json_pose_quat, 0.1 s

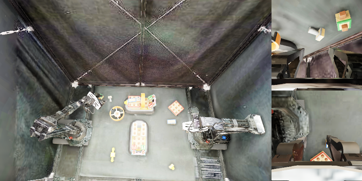R 1 -333 199, 0 0 -100, 0 100 0, 45. L 256 295 96, 44 -48 -76, 76 65 3, 52. Camera -219 19 1228, 44 2 -90, 3 -100 0
{"right": {"position": [0.001, -0.333, 0.199], "rotation": [0.002, 0.001, -1.000, -0.002], "gripper": 0.045}, "left": {"position": [0.256, 0.295, 0.096], "rotation": [0.319, 0.397, 0.851, -0.131], "gripper": 0.052}}

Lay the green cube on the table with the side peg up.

{"left": {"position": [0.272, 0.321, 0.088], "rotation": [0.326, 0.325, 0.881, -0.111], "gripper": 0.053}}
